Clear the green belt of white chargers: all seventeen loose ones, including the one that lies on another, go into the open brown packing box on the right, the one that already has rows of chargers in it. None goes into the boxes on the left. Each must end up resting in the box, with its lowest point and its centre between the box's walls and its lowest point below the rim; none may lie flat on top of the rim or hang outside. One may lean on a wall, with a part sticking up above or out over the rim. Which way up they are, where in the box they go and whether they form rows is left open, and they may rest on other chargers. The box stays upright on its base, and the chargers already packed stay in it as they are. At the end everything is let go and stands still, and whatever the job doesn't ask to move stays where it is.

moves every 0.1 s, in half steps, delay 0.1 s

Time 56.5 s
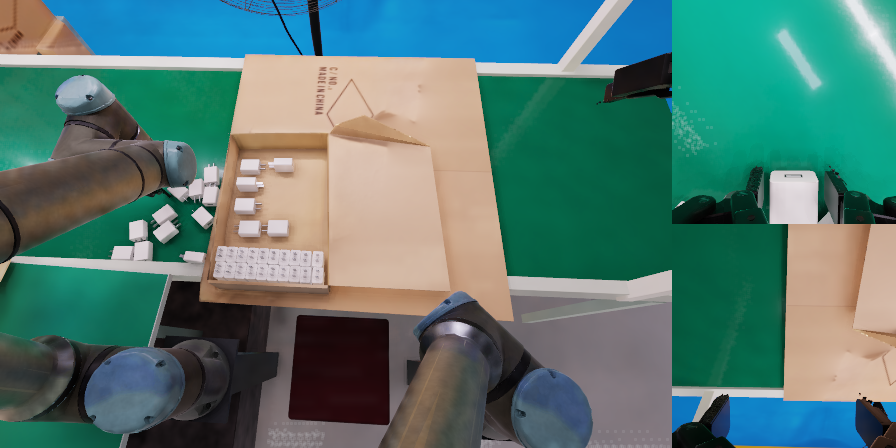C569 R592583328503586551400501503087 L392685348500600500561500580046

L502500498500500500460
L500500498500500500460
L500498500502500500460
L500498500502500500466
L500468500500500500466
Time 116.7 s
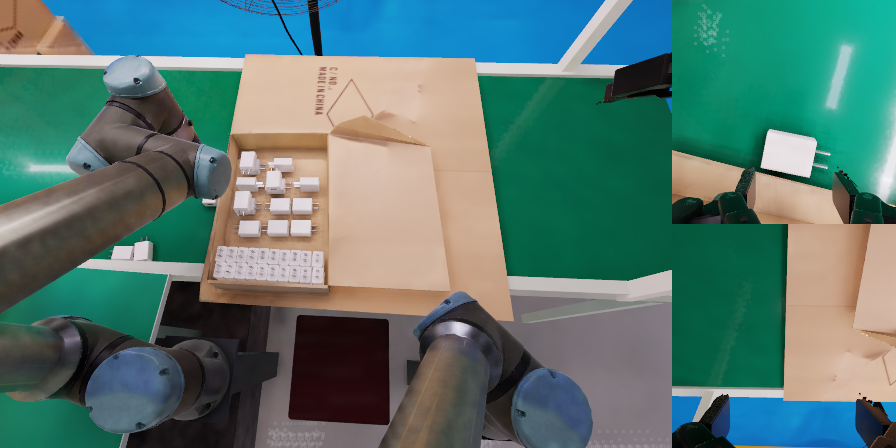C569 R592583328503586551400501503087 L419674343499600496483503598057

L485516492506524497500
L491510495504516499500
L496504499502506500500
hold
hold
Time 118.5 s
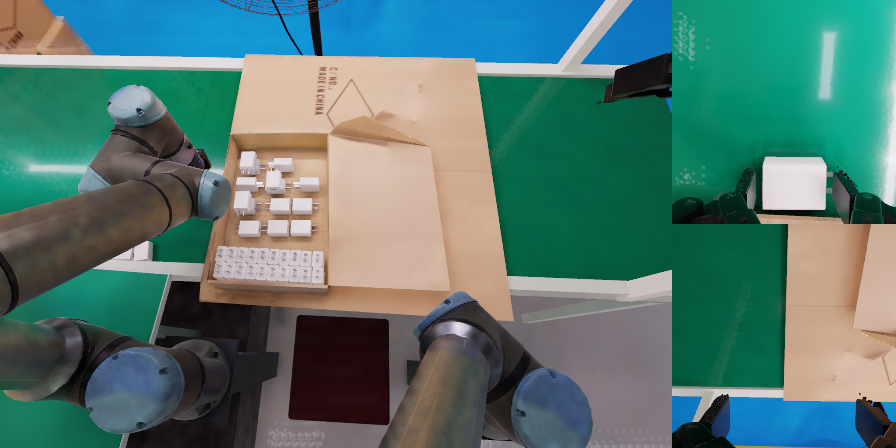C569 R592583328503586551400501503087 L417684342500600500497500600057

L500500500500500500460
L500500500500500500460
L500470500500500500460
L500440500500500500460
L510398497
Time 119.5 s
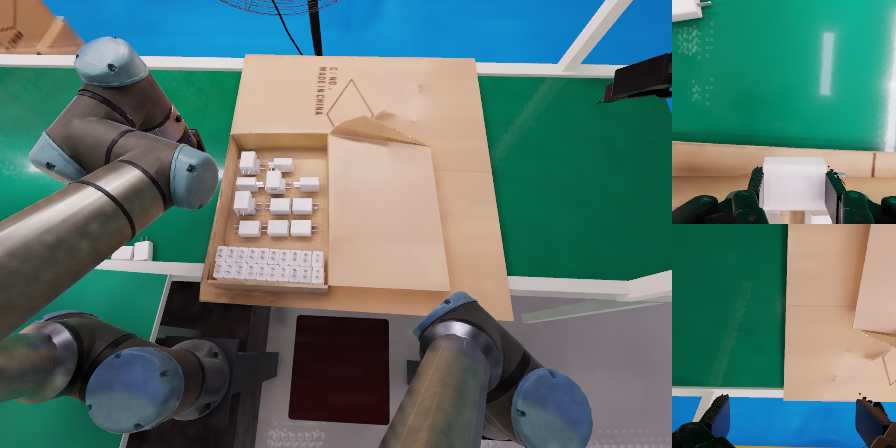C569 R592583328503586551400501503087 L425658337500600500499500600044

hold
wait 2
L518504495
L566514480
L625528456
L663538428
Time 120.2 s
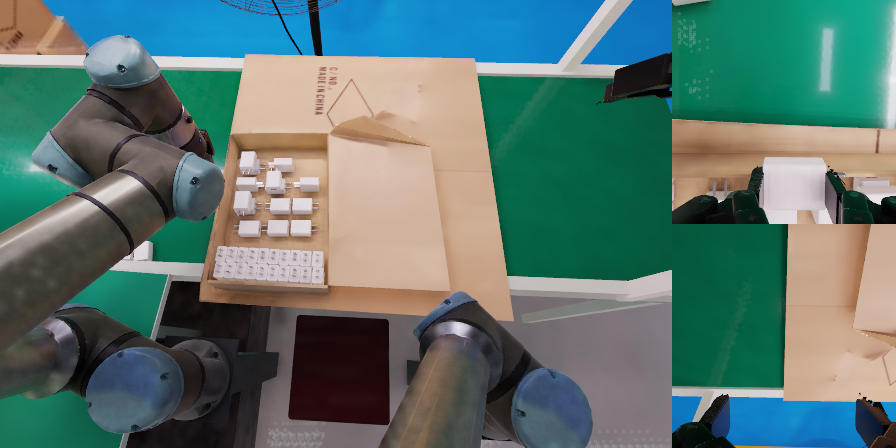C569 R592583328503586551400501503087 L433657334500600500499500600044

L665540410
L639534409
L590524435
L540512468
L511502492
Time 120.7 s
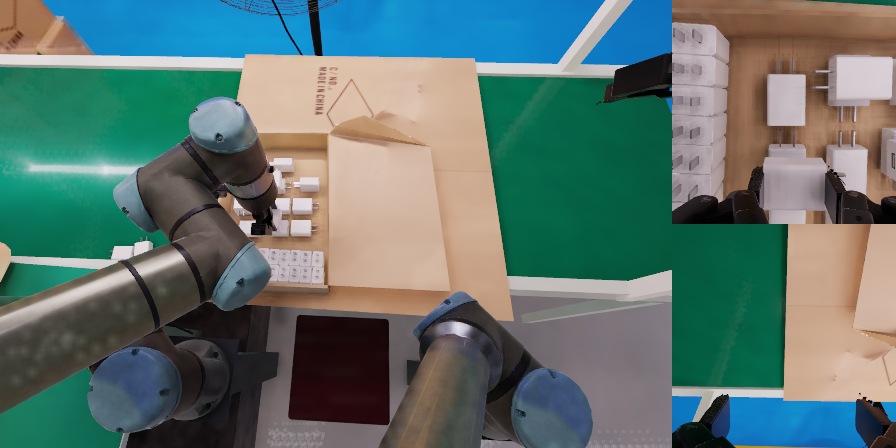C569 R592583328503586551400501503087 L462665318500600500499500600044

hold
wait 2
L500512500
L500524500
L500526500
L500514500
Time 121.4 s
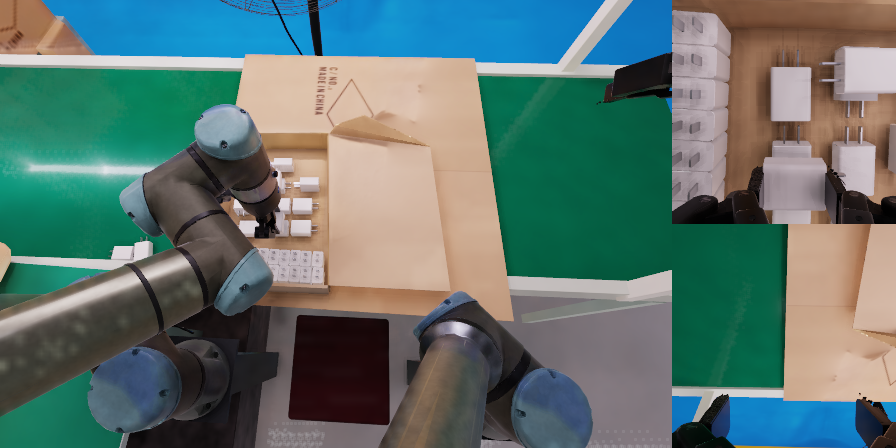C569 R592583328503586551400501503087 L463667317500600500499500600044

L500504500
L500502498500500500514
L500502498500500500509
L500472500500500500509
L500440500500500500505
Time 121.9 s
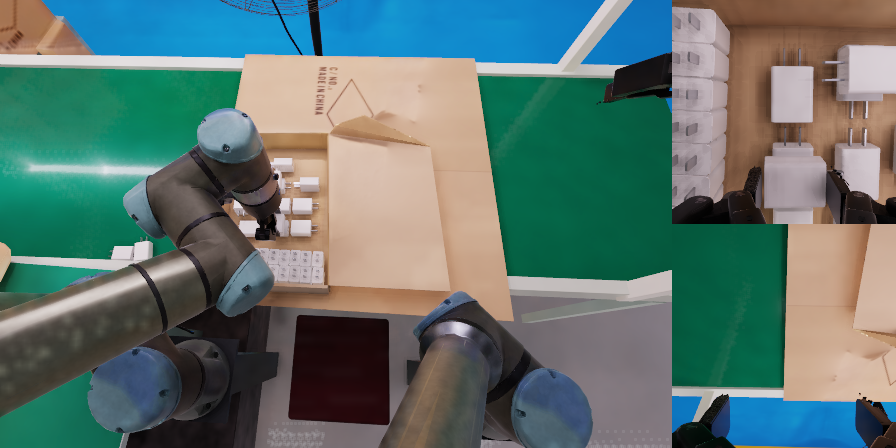C569 R592583328503586551400501503087 L463668317500600500499500600051

L469420498500484500500
L437426495500468500500
L410434495500454500487
L408438495500454500487
L439462497500470500487
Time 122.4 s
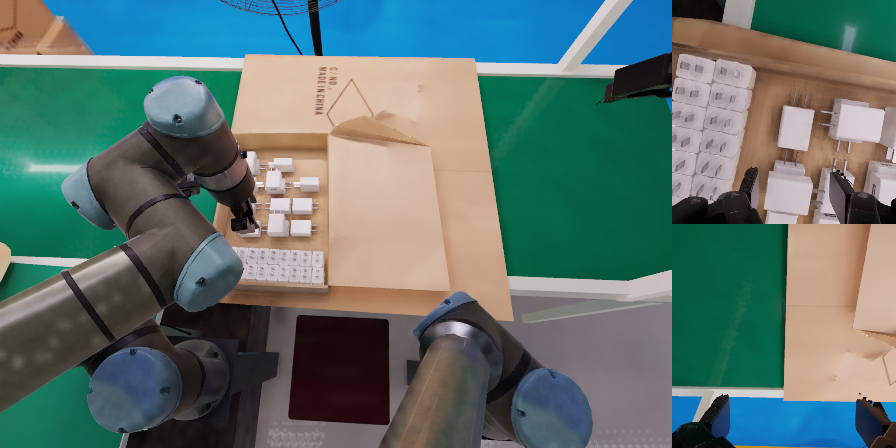C569 R592583328503586551400501503087 L452653316500600500480500598047

L474482500500488500500
hold
hold
hold
hold
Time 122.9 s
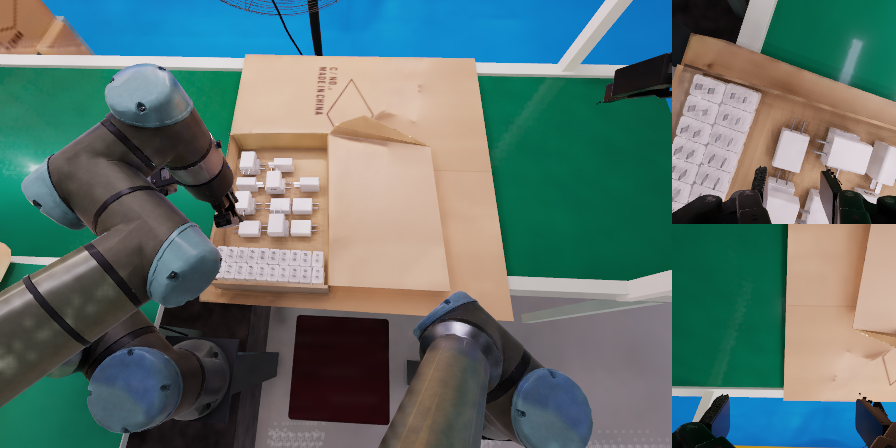C569 R592583328503586551400501503087 L446649316500600500471500596040

L492504503500494500500
L469514512500480500500
L435530526500460500500
L400546533500440500500
L371560531500426500500
L347566520500414500500
L333570504500408500500
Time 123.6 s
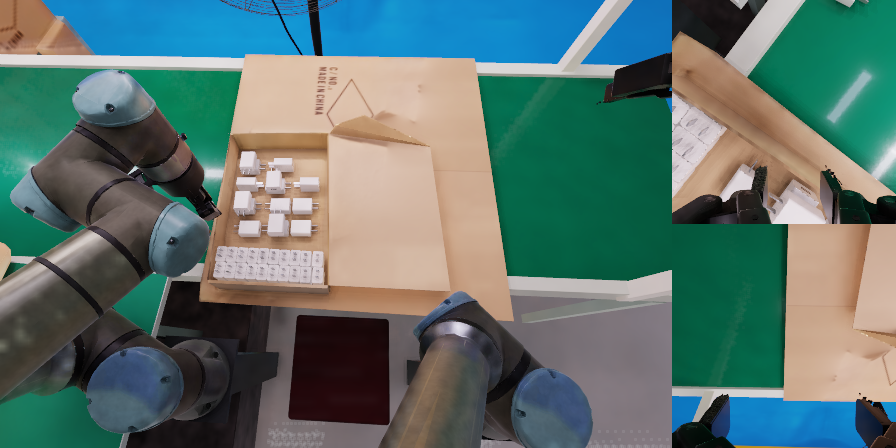C569 R592583328503586551400501503087 L427658322500600500436500577040

L328570486500406500500
L334568469500408500500
L350562457500416500500
L374552451500428500500
L404540453500444500500
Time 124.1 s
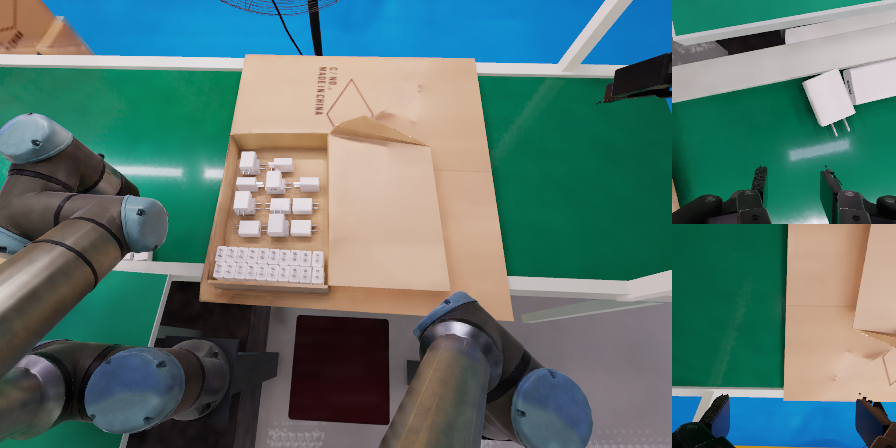C569 R592583328503586551400501503087 L391673317500600500402500518040

L441526468500464500500
L475512483500484500500
L493504497
hold
hold
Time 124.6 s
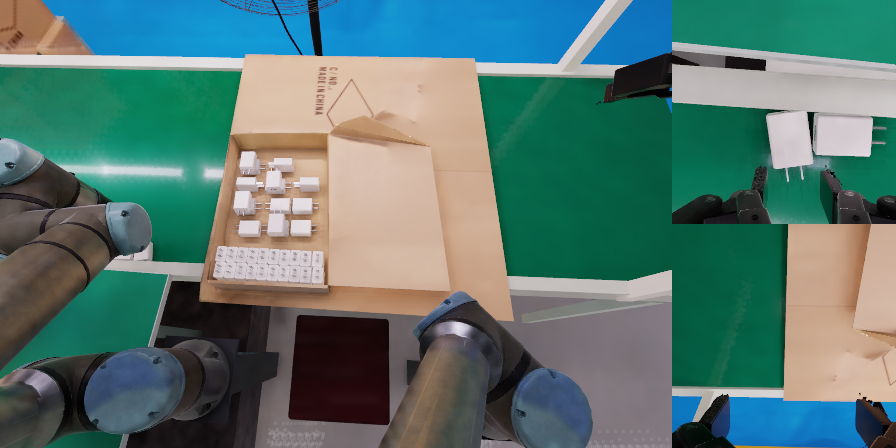C569 R592583328503586551400501503087 L381677312500600500400500497040

hold
L500512500
L500524500
L500534498
L500534498
L500534498
L500528498
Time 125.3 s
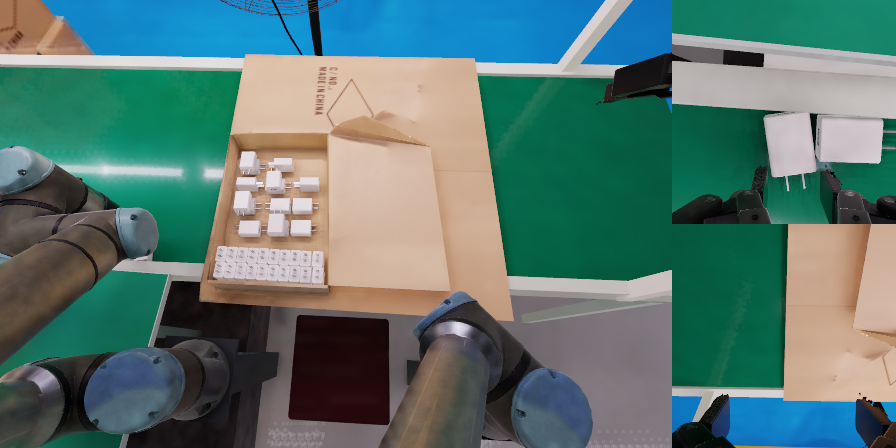C569 R592583328503586551400501503087 L381682312500600500400500497040

L501514494
L501504490
L501500492
L499502496
L500500500500500500460
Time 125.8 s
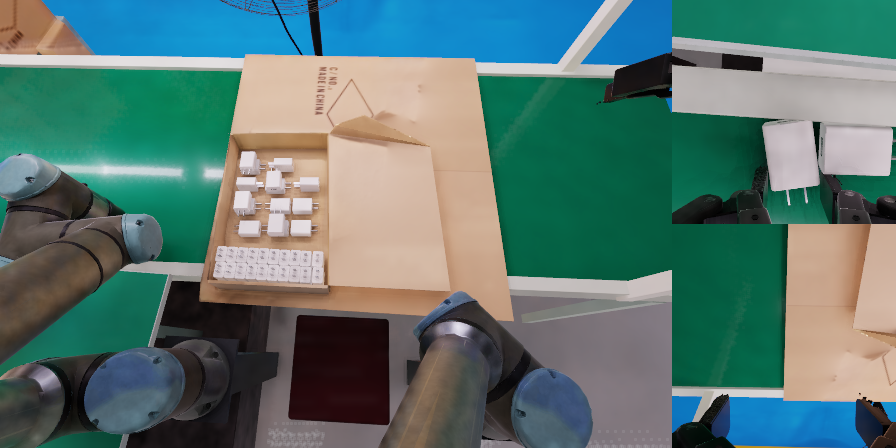C569 R592583328503586551400501503087 L381685311500600500400500497040

L500500500500500500460
L500500500500500500461
L500500500500500500466
L500470500500500500466
L500440500500500500466
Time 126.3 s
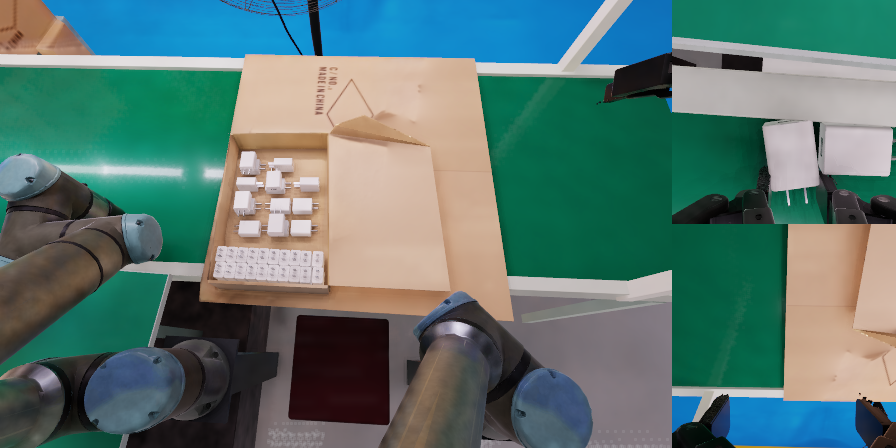C569 R592583328503586551400501503087 L381685311500600500400500497034

L517406508500516500490
L535398515500532500490
L561400530500546500490
L572412536500546500490
L587424542500546500490
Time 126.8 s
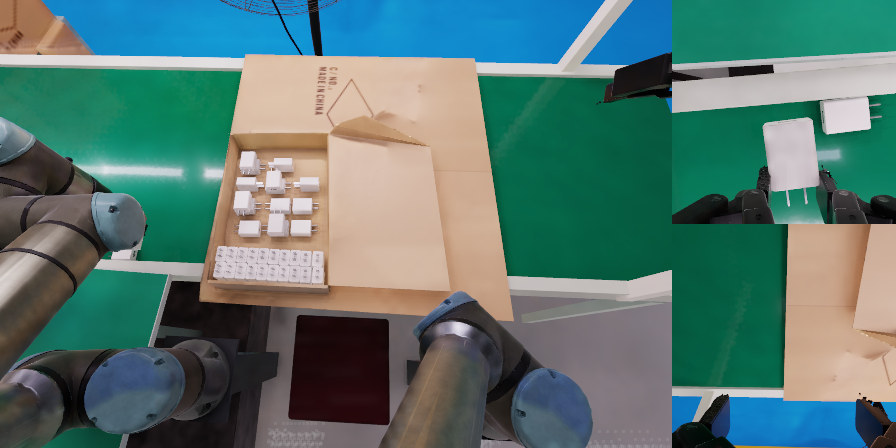C569 R592583328503586551400501503087 L388665314500600500401500516034

L589428544502544500490
L561456530502528500490
L526480512500512500490
hold
hold
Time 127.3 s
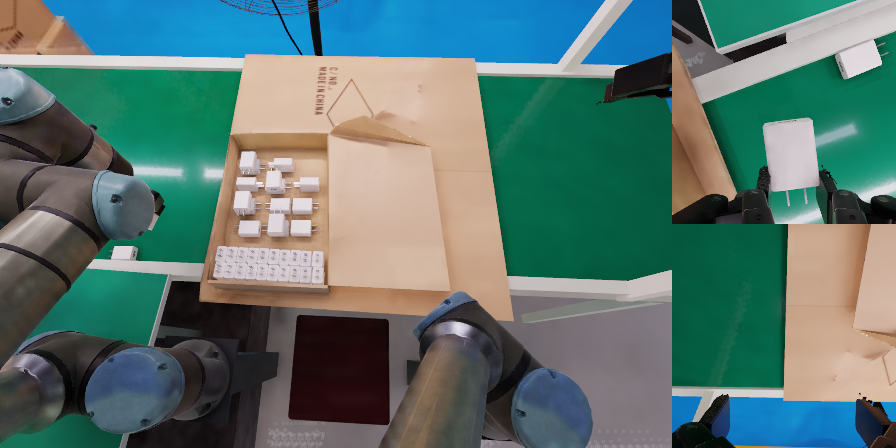C569 R592583328503586551400501503087 L401654320500600500408500539034

hold
hold
L512500514500508500490
L548498552500528500490
L601500601500556500490
L661506638500582500490
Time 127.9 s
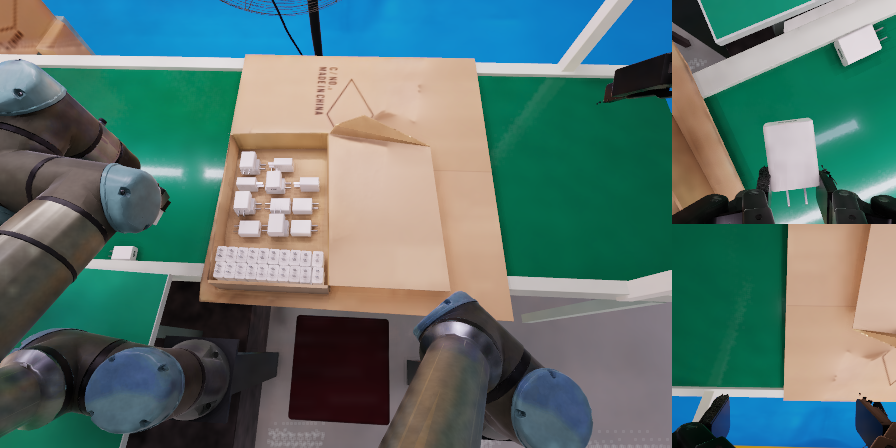C569 R592583328503586551400501503087 L406654326500600500412500548034

L714520651500600500490
L755536641500608500490
L773552612500606500490
L764560577500596500490
L720558543500578500490
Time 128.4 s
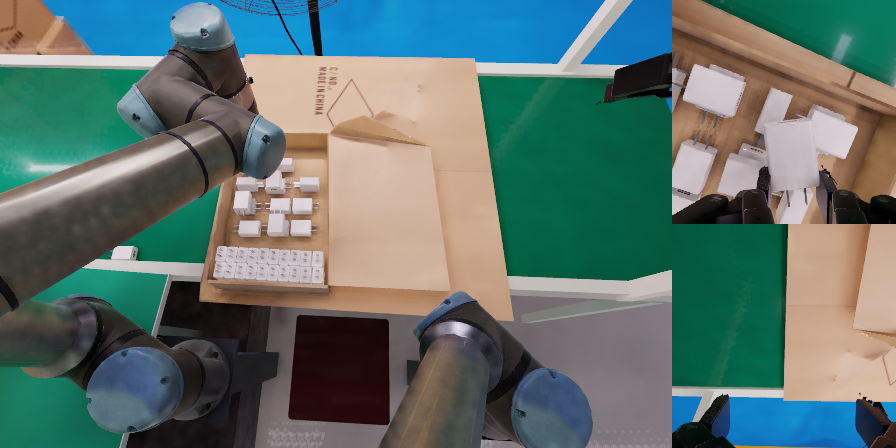C569 R592583328503586551400501503087 L457661355500600500470500596034

L646542519500550500490
L566520507500522500490
L516506502
hold
hold
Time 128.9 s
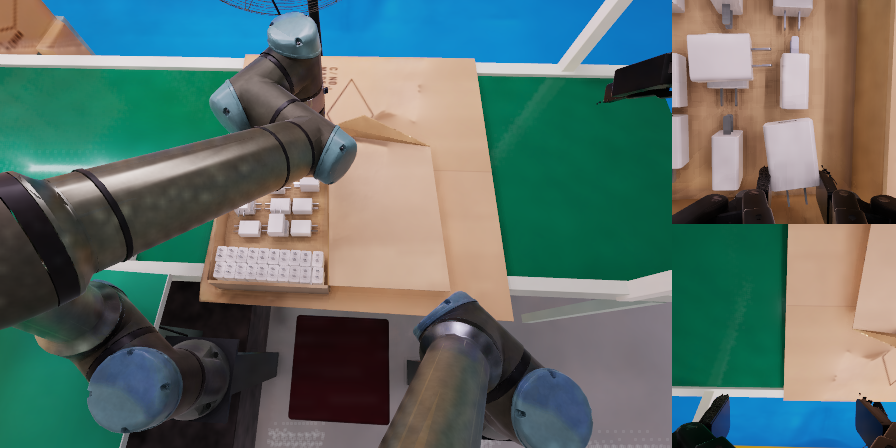C569 R592583328503586551400501503087 L482667359500600500499500600034

hold
L500514500
L500524500
L500534500
L500528500
L498528500
L498528498
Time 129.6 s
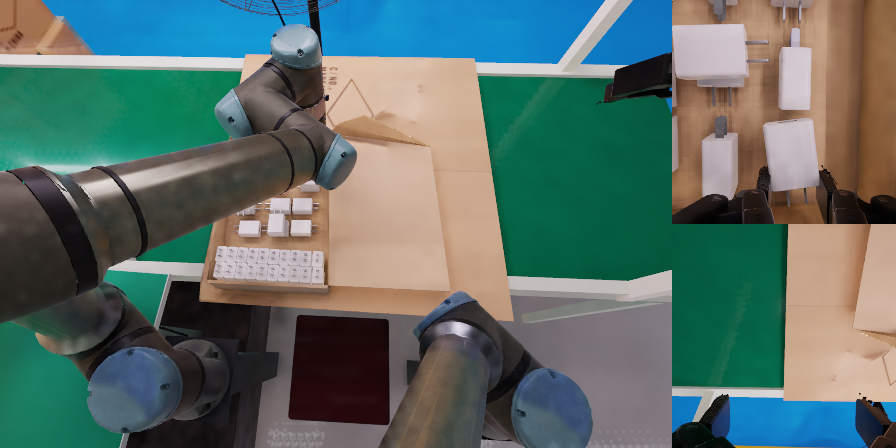C569 R592583328503586551400501503087 L482672360500600500499500600034

L498534498
L500528500
L500516500
L500506500
L498502498500500500514
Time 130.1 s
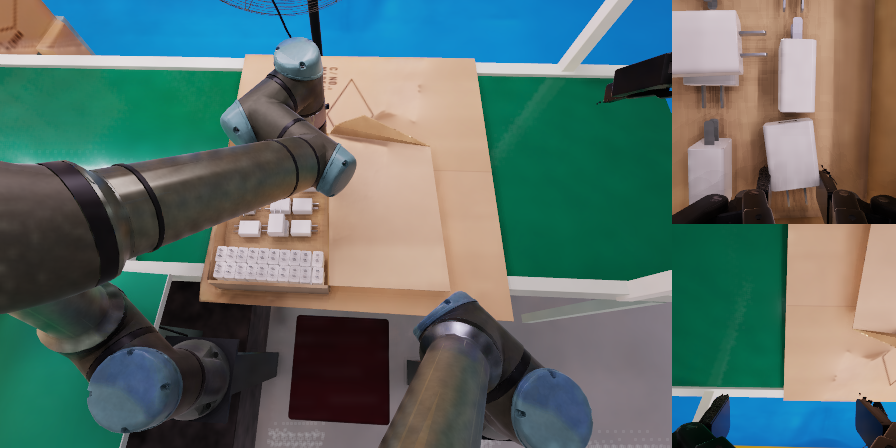C569 R592583328503586551400501503087 L482678360500600500499500600034

L500500500500500500508
L498470500500500500508
L500440500
L487404494500484500500
L472392488500468500500
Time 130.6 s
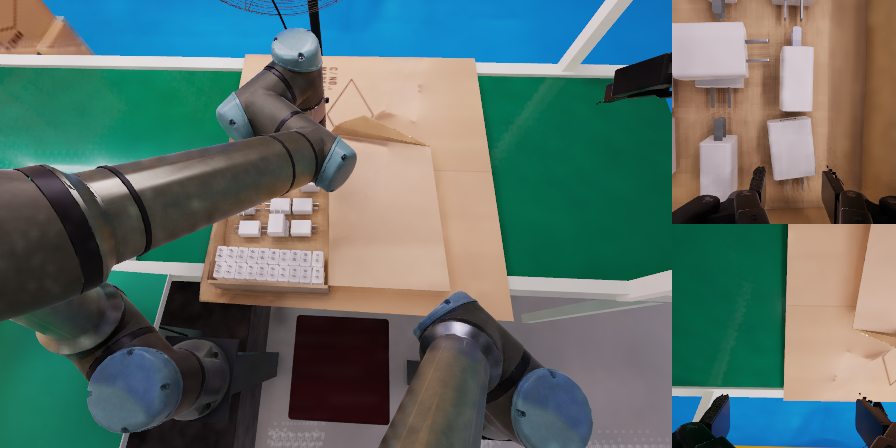C569 R592583328503586551400501503087 L482672359500600500499500600042

L444396474500454500515
L426408464502454500515
L445448471500470500514
L476476487500488500500
hold
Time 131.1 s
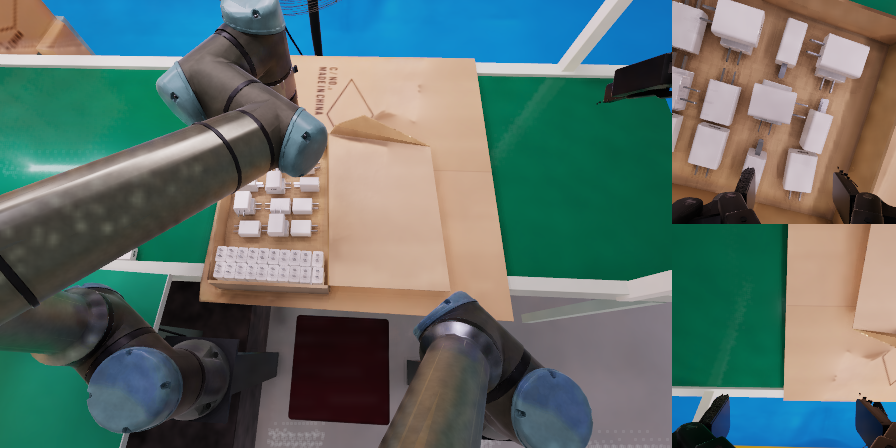C569 R592583328503586551400501503087 L471653354500600500471500596057

hold
hold
L484502502500496500500
L448508503500486500500
L393518503500470500500
L340528497502454500500
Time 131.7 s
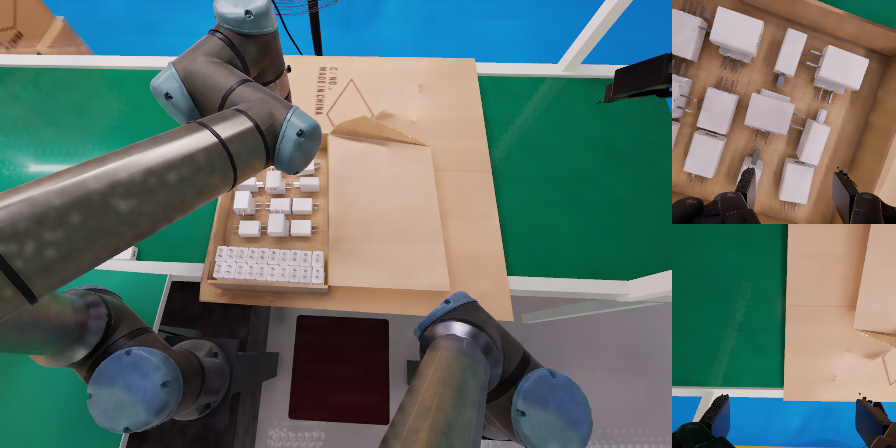C569 R592583328503586551400501503087 L465654354499600500466500594057

L299536482502442500500
L274544462502432500500
L260548433500424500500
L260552405500420500500
L277552381500420500500
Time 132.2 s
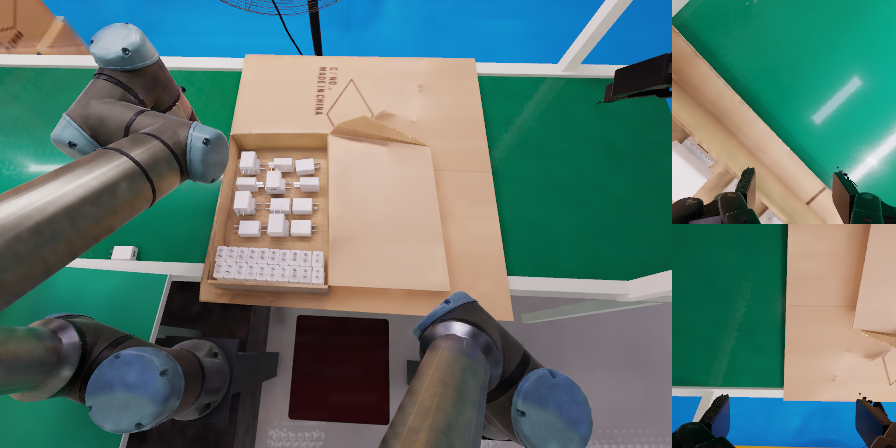C569 R592583328503586551400501503087 L418663346500600500426500567057

L300552363500422500500
L332548355500426500500
L364544356502434500500
L399538371502444500500
L431530399502458500500
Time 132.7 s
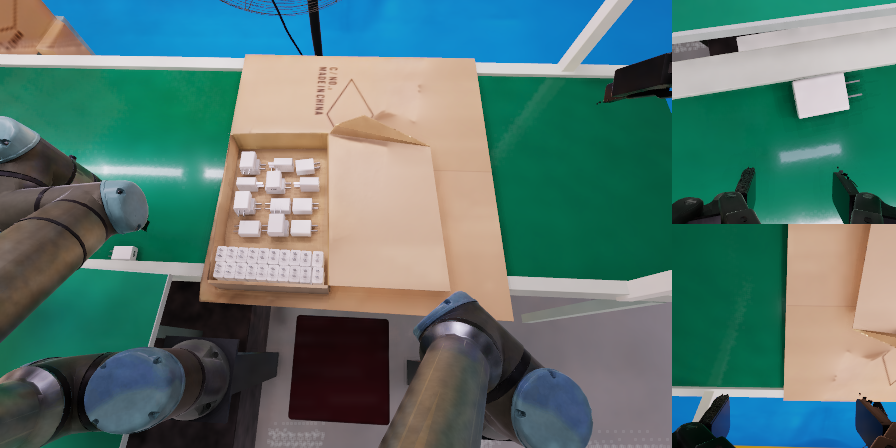C569 R592583328503586551400501503087 L378674315500600500401500515057

L461518437500474500500
L484508472500488500500
L497502492
hold
hold
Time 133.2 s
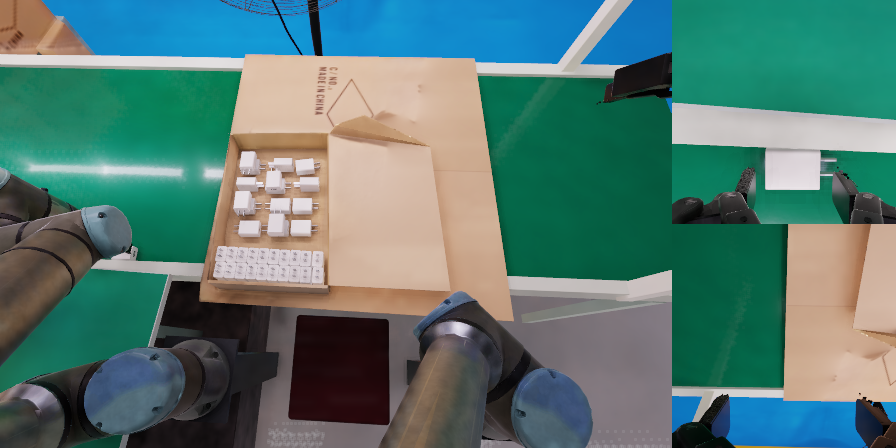C569 R592583328503586551400501503087 L371677304500600500400500499057

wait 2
L500512500
L500524502
L500534502
L500534502
L500522500
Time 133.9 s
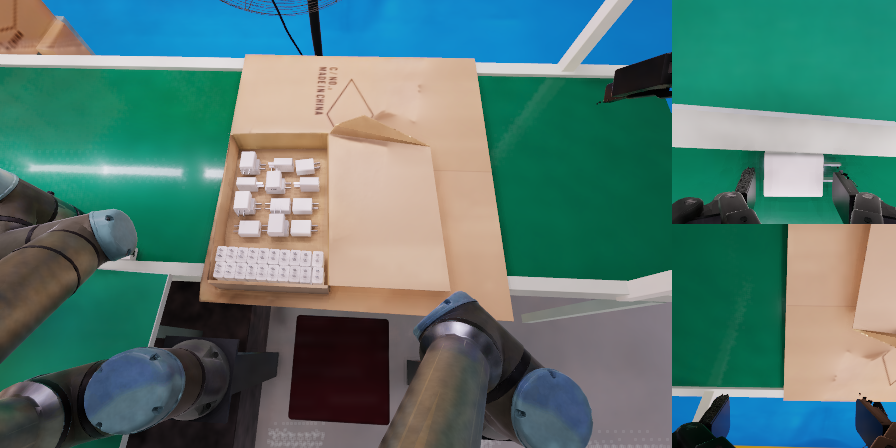C569 R592583328503586551400501503087 L371681305500600500400500499057

L500510500
hold
hold
hold
L500502500500500500460
L500502500500500500460
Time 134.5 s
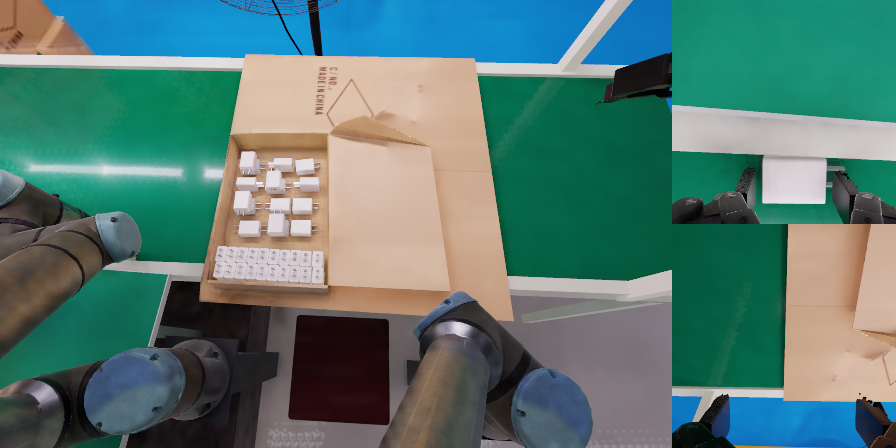C569 R592583328503586551400501503087 L371683305500600500400500499056

L500500500500500500460
L500500500500500500460
L500470500500500500460
L500440500500500500460
L533422505500518500490
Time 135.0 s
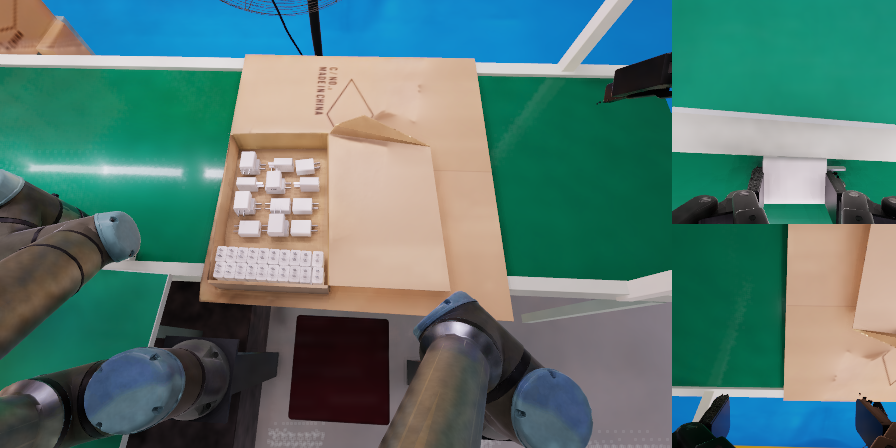C569 R592583328503586551400501503087 L371681304500600500400500499044

L566432509500534500490
L593438513500546500490
L593440515502544500490
L593440515502546500490
L593442513500546500490
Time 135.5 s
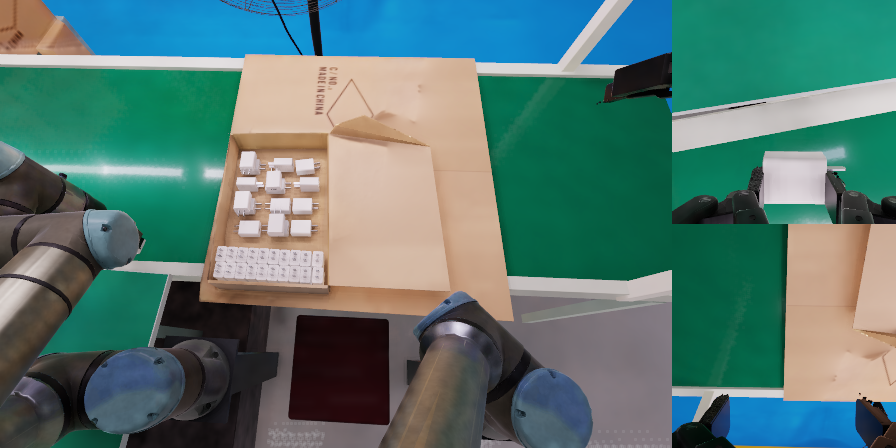C569 R592583328503586551400501503087 L386666306500600500403500526044

L593440513500546500490
L595442513500544500490
L595440513502544500490
L595442513500544500490
L560462508500530500490
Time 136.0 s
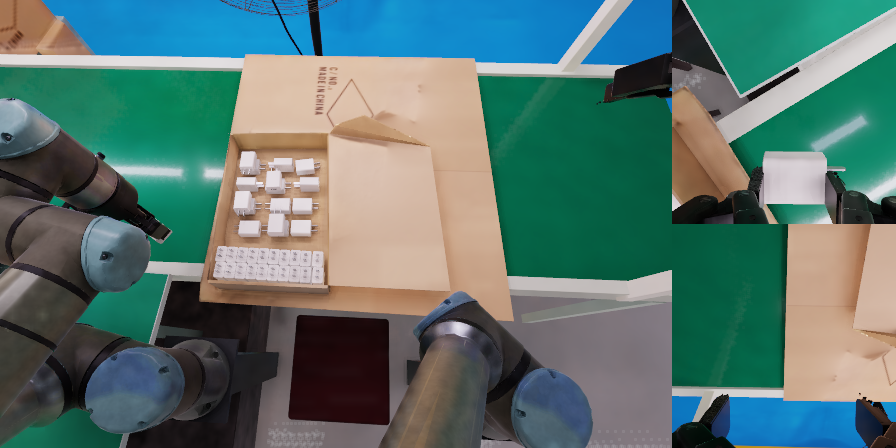C569 R592583328503586551400501503087 L408653309500600500418500558044

L525484505500514500490
hold
hold
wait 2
L513502506
L546506524
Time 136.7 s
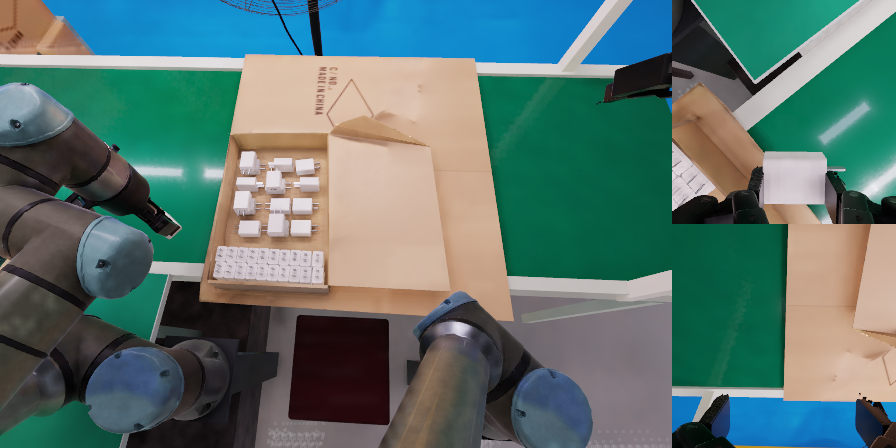C569 R592583328503586551400501503087 L413650310500600500424500566044

L595516545500504500490
L644524558
L681532553500508500490
L705540535500506500490
L710544512500508500490
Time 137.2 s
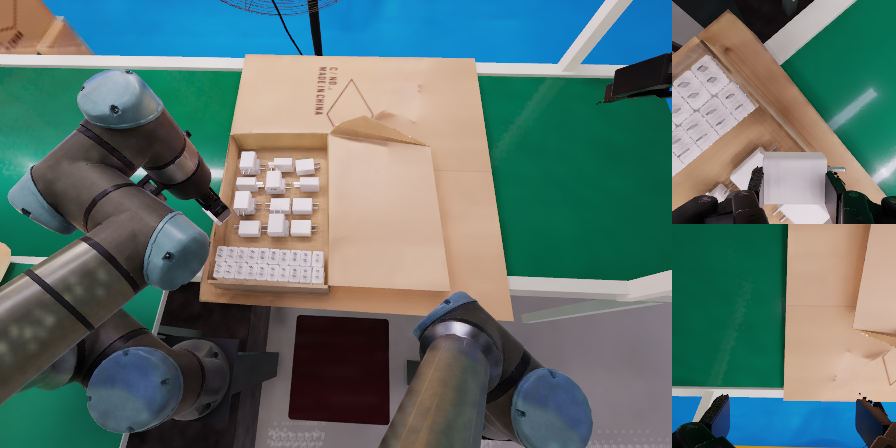C569 R592583328503586551400501503087 L440654320500600500427500568044

L695544492500506500490
L659538481
L604526481500504500490
L547512489
L512502498
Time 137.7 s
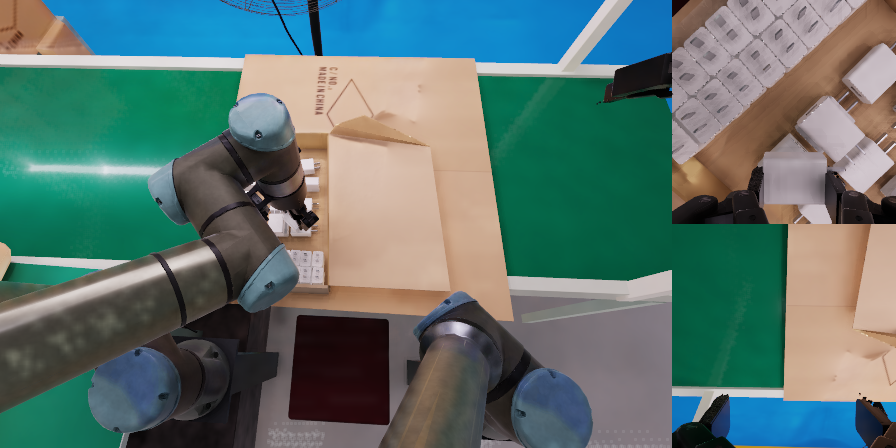C569 R592583328503586551400501503087 L476663318500600500430500571044

hold
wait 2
L502510500
L502524500
L500534500
L500530500
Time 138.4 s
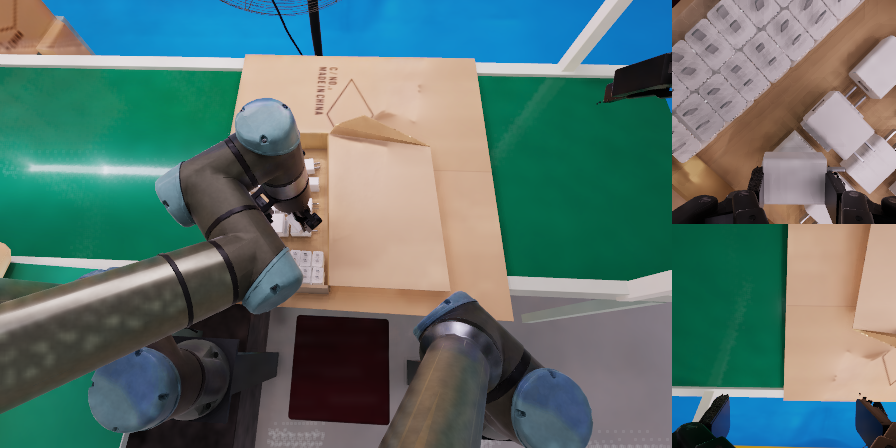C569 R592583328503586551400501503087 L477665318500600500430500571044

L500518498
L500508498
L500502498500500500514
L500500500500500500509
L500470498500500500509
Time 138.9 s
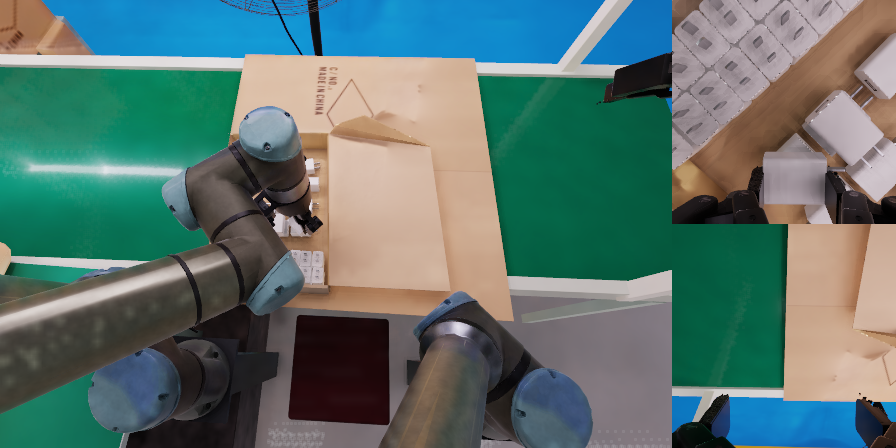C569 R592583328503586551400501503087 L477668318500600500430500571046

L500440500500500500505
L500398500
L500382500
L500368500
L500368500
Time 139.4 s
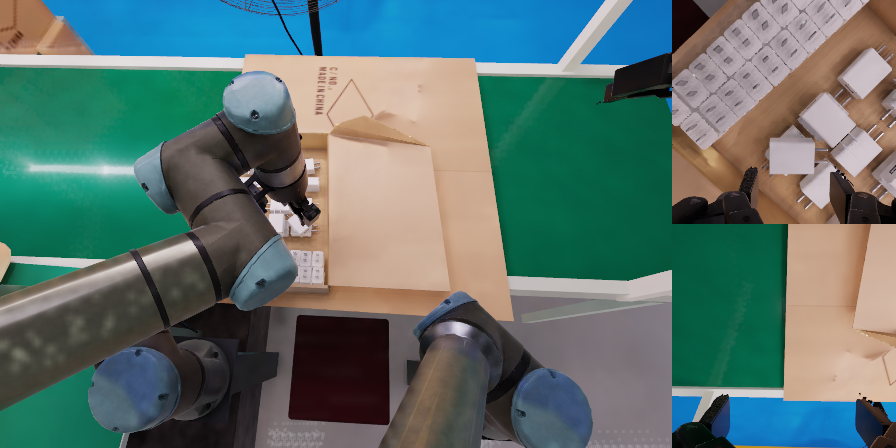C569 R592583328503586551400501503087 L476651318500600500430500571053

L500416500
L500464500
hold
hold
hold
